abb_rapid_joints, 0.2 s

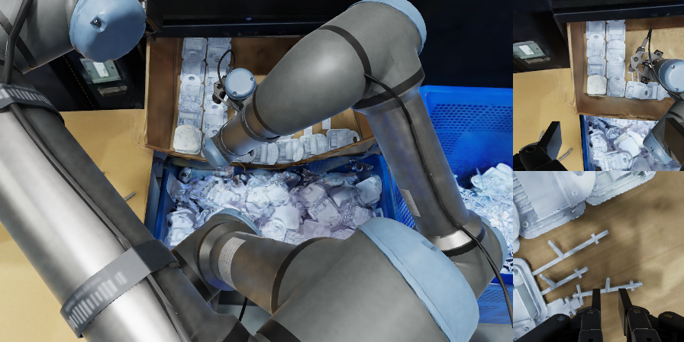R joints -45 -134 -102 -12 70 -24, 652 110 -6, 49 0 -87, 78 -44 44, 17. L joints -44 -53 -109 -84 70 40, 374 281 485, 52 3 -86, 1 -100 -3, 88. Camera -146 22 856, 55 5 -83, 5 -100 -3
T_ROB_R: MoveAbsJ [-45.4,-134.2,-102.3,-11.7,70.0,-23.6], vmax, fine, tool0;
T_ROB_R: g_MoveTo 17.5;
T_ROB_L: MoveAbsJ [-44.3,-52.5,-109.5,-83.9,69.7,40.5], vmax, fine, tool0;
T_ROB_L: g_MoveTo 87.6;

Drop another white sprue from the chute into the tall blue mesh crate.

T_ROB_R: MoveAbsJ [-46.3,-138.3,-99.2,-10.4,70.5,-24.7], vmax, fine, tool0;
T_ROB_R: g_MoveTo 16.7;
